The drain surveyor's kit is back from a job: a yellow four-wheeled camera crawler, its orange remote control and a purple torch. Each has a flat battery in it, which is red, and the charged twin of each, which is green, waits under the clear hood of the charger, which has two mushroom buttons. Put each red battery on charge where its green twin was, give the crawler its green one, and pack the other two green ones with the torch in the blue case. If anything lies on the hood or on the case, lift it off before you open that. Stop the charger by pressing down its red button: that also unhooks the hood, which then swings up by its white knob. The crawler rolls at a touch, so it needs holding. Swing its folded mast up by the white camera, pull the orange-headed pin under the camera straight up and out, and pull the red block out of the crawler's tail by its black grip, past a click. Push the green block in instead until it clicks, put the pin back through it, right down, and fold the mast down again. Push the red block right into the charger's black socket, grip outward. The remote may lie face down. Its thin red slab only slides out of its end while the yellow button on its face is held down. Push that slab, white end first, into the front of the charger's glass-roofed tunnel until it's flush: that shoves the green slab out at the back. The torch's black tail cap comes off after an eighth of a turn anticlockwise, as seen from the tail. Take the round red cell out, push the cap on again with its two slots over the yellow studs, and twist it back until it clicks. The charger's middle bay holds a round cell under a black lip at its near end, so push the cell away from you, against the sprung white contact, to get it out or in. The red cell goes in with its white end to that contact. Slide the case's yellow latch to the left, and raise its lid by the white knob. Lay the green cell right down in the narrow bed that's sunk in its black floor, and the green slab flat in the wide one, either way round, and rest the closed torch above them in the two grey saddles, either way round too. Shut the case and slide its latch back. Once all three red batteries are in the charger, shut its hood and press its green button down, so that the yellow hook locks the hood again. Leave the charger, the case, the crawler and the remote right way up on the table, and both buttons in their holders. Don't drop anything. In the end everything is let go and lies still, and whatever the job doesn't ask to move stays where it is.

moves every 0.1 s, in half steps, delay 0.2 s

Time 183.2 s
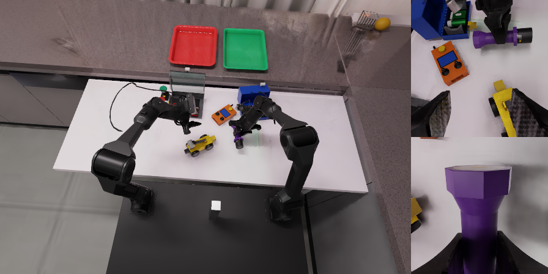C563 R545735373468594488594533503030 L498697371570567525518518403055

R464466508477542517490
R464464508477542517490
R462462508477544517490
R460462508477544519490
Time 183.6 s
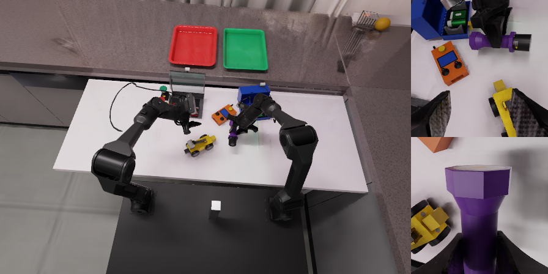C563 R539732374458590486589538474030 L498697371570567525518518403055

R458460506477542519490
R458460506479542519490
R458460508479542519490
R458460508479542521490
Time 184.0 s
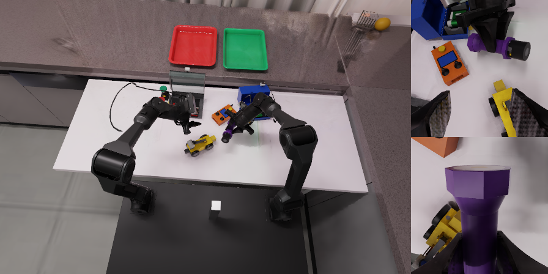C563 R535729375449585487577539449030 L498697371570567525518518403055

R458460508479544521490
R458458508479544521490
R456454510479544521490
R456452510481544521490
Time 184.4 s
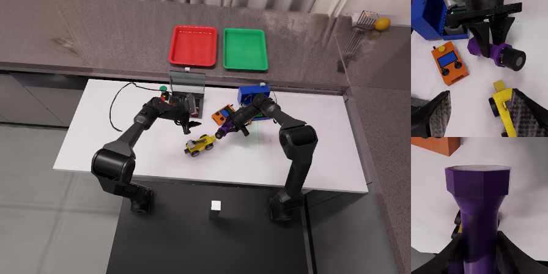C563 R530728376441580490560536428030 L498697371570567525518518403055

R456452510481544521490
R468458507487530517490
R470458507489526517490
R472458507489526515490
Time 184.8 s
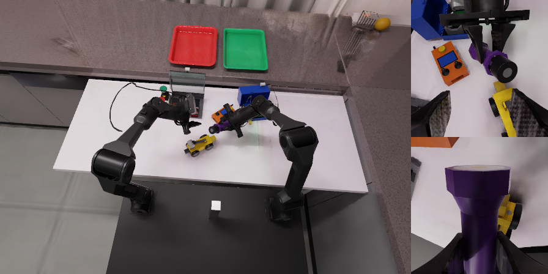C563 R525725376434575496540530413030 L498697371570567525518518403055

R472458507489526515490
R476460507493520514490
R478460507495518514490
R476460507495520514490
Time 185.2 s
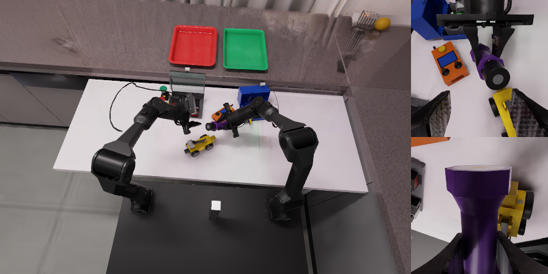C563 R522724377431573499527525407030 L498697371570567525518518403055

R474458507493522514490
R474458507493522514490
R480460507495516512490
R484464507499510512490
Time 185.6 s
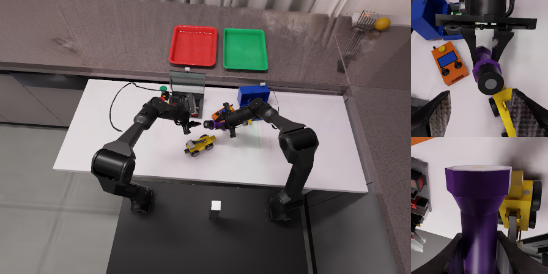C563 R520723377429571503517521404030 L498697371570567525518518403055

R488464505500506510490
R490466504502504510490
R490466504502502508490
R490466504502502508490
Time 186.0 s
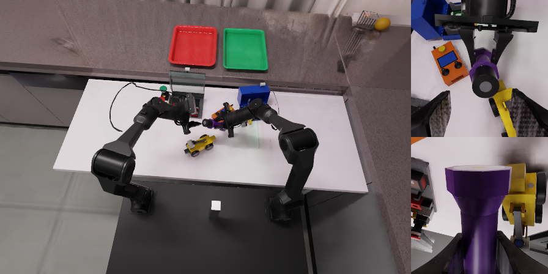C563 R519723377429570505512519403030 L498697371570567525518518403055

R492470504502502508490
R492478502502500506490
R494486500
R498492500
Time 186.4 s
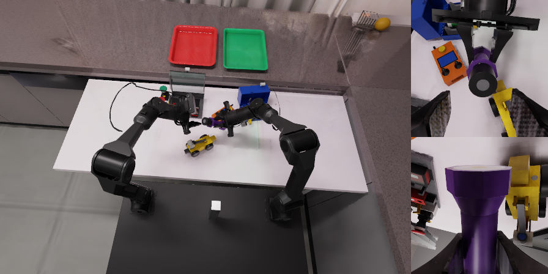C563 R518720378427568507510520402030 L498697371570567525518518403055

hold
hold
hold
hold
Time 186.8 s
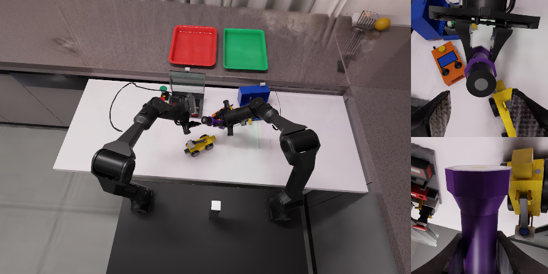C563 R518719378426567506510520403030 L498697371570567525518518403055

L514514505
L524526509
L528532509
L525536513
L521532513
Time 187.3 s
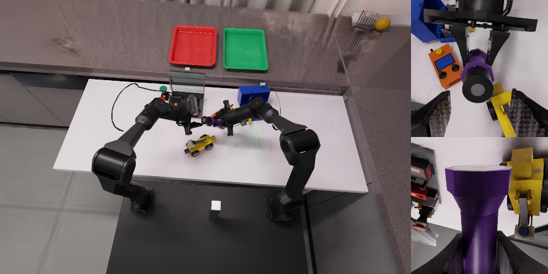C563 R518719378426567506510520403030 L500698370571566524517518403055

L519528513
L517524511
L510518510
L510518510
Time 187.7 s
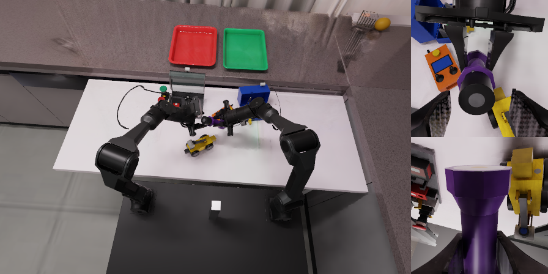C563 R518719378426567506510520403030 L504702372571566524517518403055

L510518510
L512520509
L510516510
L506512508
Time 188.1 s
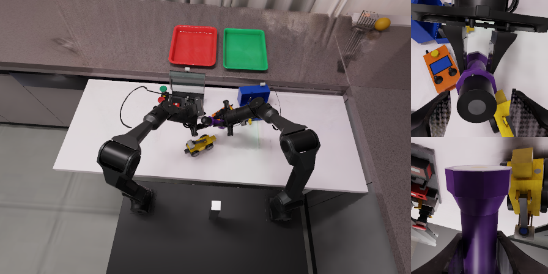C563 R518719378426567506510520403030 L506704372571566524517517403055

L502508506
L502506506
L500506506
L500506504
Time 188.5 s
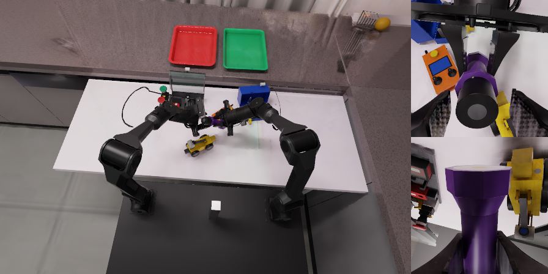C563 R518719378426567506510520403030 L507705373571566525517517403055

L500502504
hold
hold
hold
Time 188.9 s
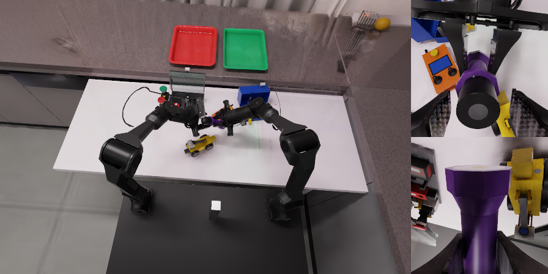C563 R518719378426567506510520403030 L507706373570567525517517403055

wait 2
L500500504500500500460
L500500506502500500460
L498500504502500500460
L500500502500500500465
L500500502500500500465
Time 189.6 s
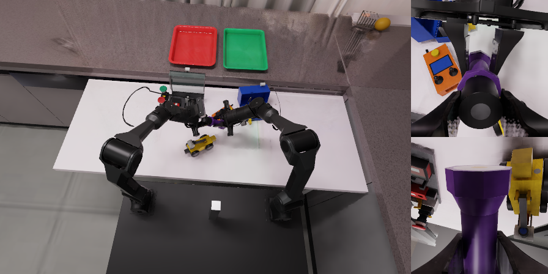C563 R518719378426567506511521403030 L507706374570567525517518403036

L500500502498498500465
L498500502490490496490
L498500502480480493490
L498500502471472489490
L496500504469468487490
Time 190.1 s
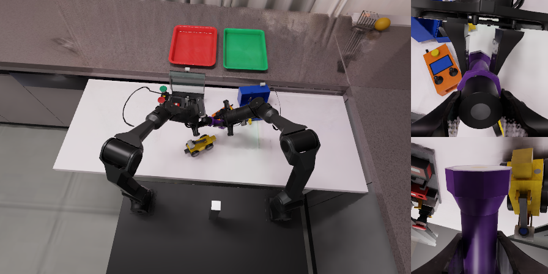C563 R518718378426567506510521403030 L507706374570567525519516403036

L496500504467468488490
L496500502467468488490
L498500502467468488490
L498500502467468488490
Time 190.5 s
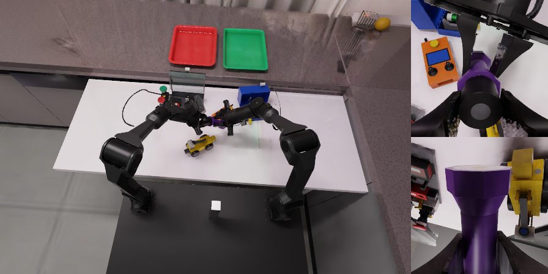C563 R518718378426567506510521403030 L507706374570567525535500406036

L498500502467468488490
L498500502467468488490
L498500502467468488490
L498500502467468488490
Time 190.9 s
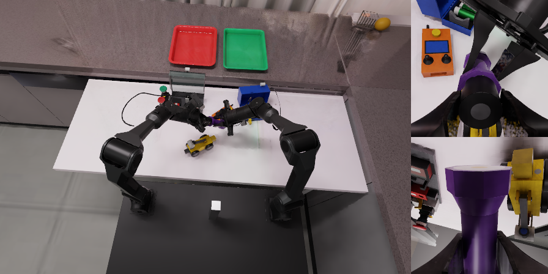C563 R518718378426567506510521403030 L507706374570567526549481415036

L496500502467468488490
L496500502467468488490
L498500502478476491490
L498502502488486495490
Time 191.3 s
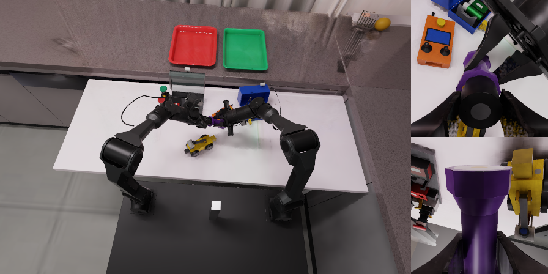C563 R518718378426567506510521403030 L507707373569567526560467427036

L498500502492490496490
L496500504492490498490
L490494500496494498490
L482486497502498500490
L474476491
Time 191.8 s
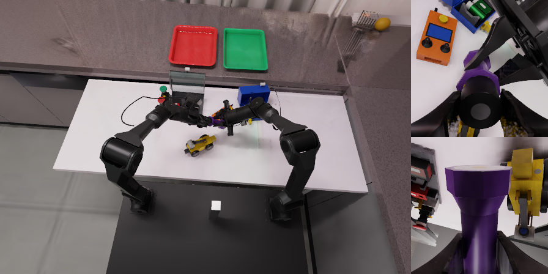C563 R518719378426567506510520403030 L506707373569567526564461433036

L463466488
L457458488
R506506504 L455456486
R504506502 L469470487
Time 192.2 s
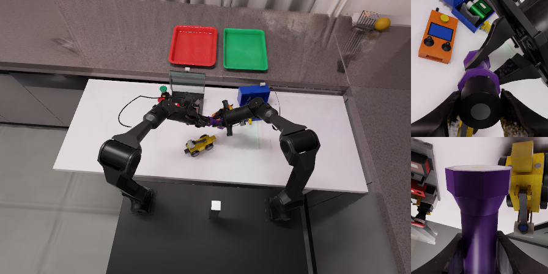C563 R517718377425566506511520403030 L504705373569567526564461433036

R502506500 L483482489
R502506500 L494492492
R500504500 L496492492
L498492492
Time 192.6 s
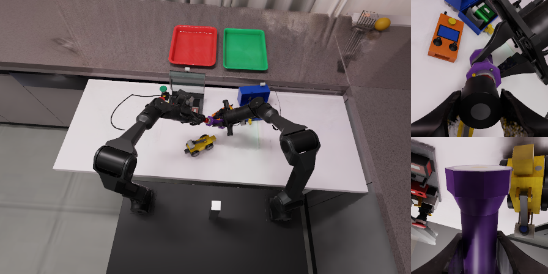C563 R517718377426567506511521403030 L499700372568567529566461436036

L498492492
L498494494
hold
hold
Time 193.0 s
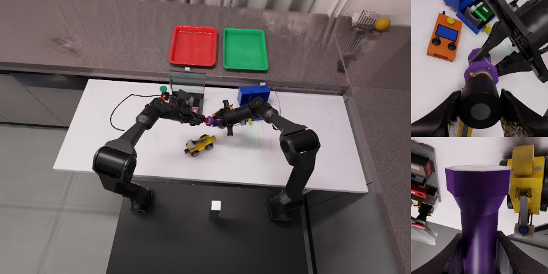C563 R517718377426567506511521403030 L499699371569567528565461435035

hold
hold
L484504505495500514490
L468508507487498529490
L454528510482494539490
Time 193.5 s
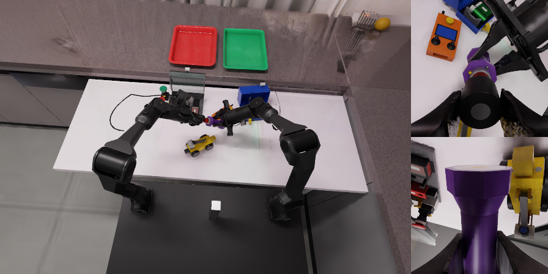C563 R517718378426567506511521403030 L499699371568568528565462434035

L447556512478490543490
R499502512512496499490 L445578517478490543490
R495504526524490499490 L447586516482490541490
R493504530526488499490 L459574514486492533490
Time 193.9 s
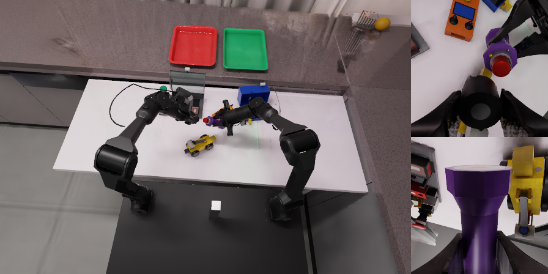C563 R517718378426567506511521403030 L491702372553582522572470438035

R490500537530486499490 L461574512487494531490
R488492543534486500490 L459576514488494533490
R488490541534486500490 L461572514489496531490
R490488543534486500490 L459574514488496533490
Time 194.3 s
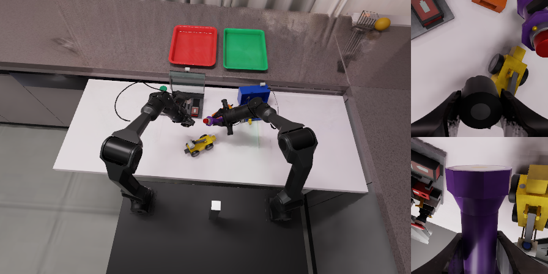C563 R517721382427568509518532407030 L484713374536592516579479443035

R490488545536486500490 L455576514488496535490
R492486540534488500490 L457570512489496531490
R492486542536486502490 L454572510490496533490
R490484545536486502490 L451576512490496535490
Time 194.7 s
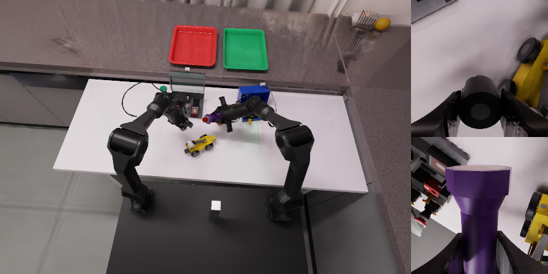C563 R516722387427566514526547416030 L478724376521597509583487446035

R492482542534488502490 L455570512490498535490
R492482544536488500490 L468544507495500524490
R492480546540486500490 L482522505501502514490
R490478549540484500490 L488508503502502508490
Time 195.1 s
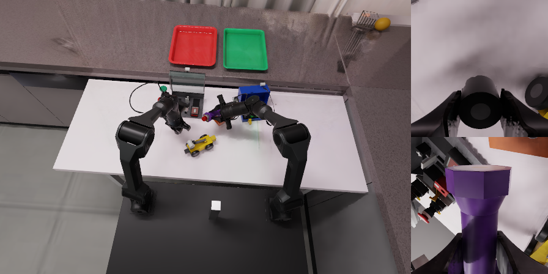C563 R515724393425564519533559426030 L472735377506600502586496449035

R492478546540484502490 L490506502502502508490
R492476542536486502490 L490506502502502508490
R494474538534488502490 L492506502502502506490
R494470534530490503490 L492520502500502506490
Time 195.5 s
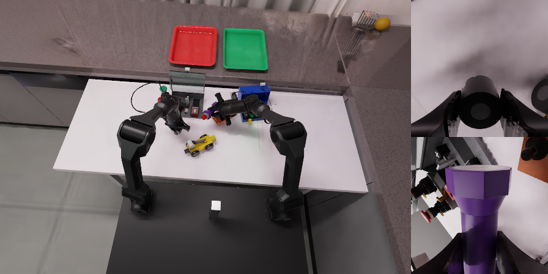C563 R513725399424561523539571441030 L471736377504600502586498449035

R493468530526492503490 L496532500
R495468524520494503490 L498532498
R495466520518494503490 L498530494
R495466518516494503490 L496526492
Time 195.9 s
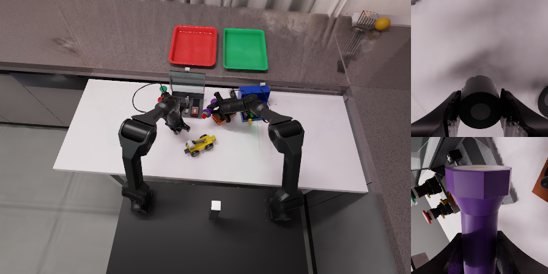C563 R513726402423559525543576451030 L471737378502600503586500449035

R495464518516496505490 L496526492
R495464516516496505490 L496524494
R495464516516494505490 L496524494
R495462518518494505490 L496522492
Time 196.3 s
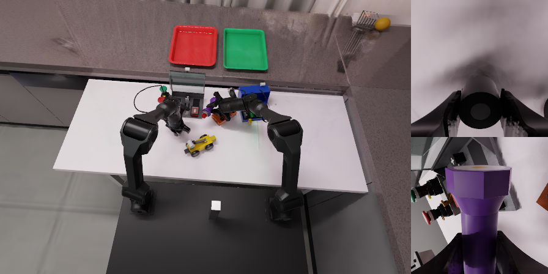C563 R512727404423558526544578457030 L471742378501600503586500449035

R497462516514496505490 L496518492
R496462510512496505490 L498512492
R496460508510498506490 L498508492
R494460506508498506490 L498506492
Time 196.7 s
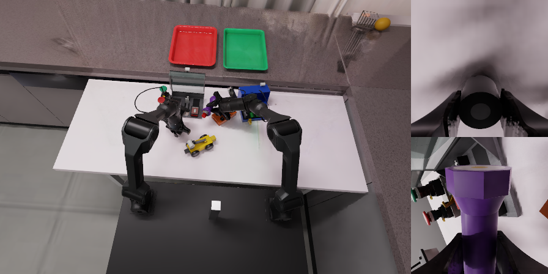C563 R512727406423557527545580461030 L470744378501600503586500449035

R494460506508498506490 L496506492
R494460506508498506490 L496506492
R496464504506498504490 L498504492
R496470502506498504490 L498502496
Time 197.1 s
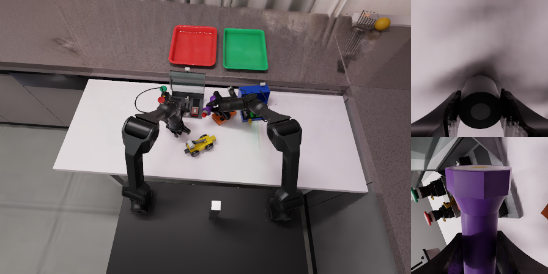C563 R512726407422556528545581462030 L470745378501600503586500449035

R498480500
R498492498
hold
hold
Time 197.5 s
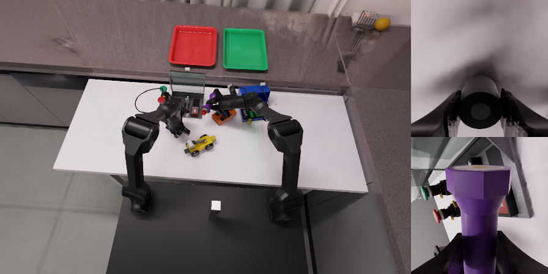C563 R512723407421554529544583464030 L470745377501600502586500449035

hold
L500500500500500500521
L500500500500500500521
L500500500500500500518
hold
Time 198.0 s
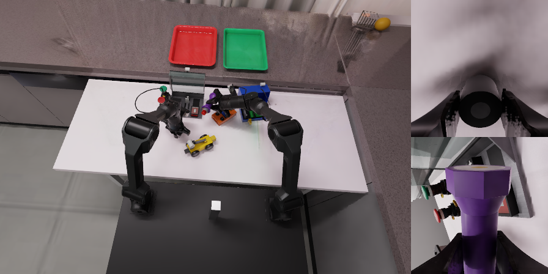C563 R512722407421554529544583465030 L470745377501600502586500449046

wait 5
L498470500
L496442500
L516414507506498492500
L535396514509496484500
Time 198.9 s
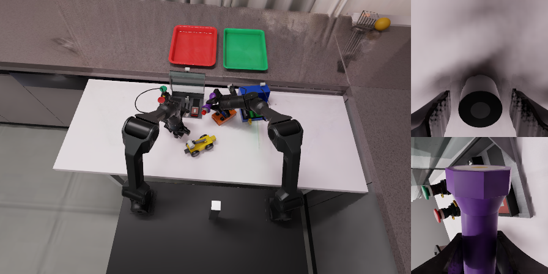C563 R512722407421554529544583465030 L470744377501600502586500449055

L563392525515490471500
L588394532516486461500
L604396535518484455500
L608396537520484451500
